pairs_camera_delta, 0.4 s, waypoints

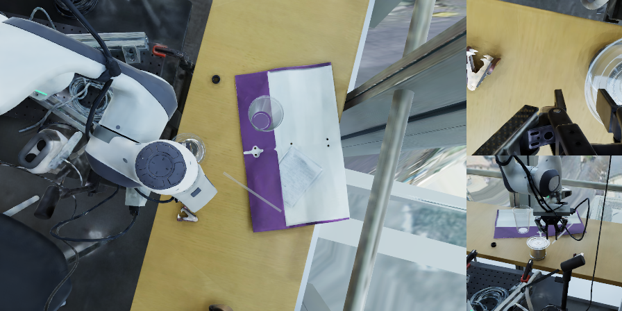R -122 44 757, -6 9 99, 5 -100 9, 35. Camera 867, 0 -4 -100

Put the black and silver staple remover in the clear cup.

position x=+32 y=+113 z=+4 rotation rx=+7.2 ry=-23.9 rz=+14.8 grip=+12
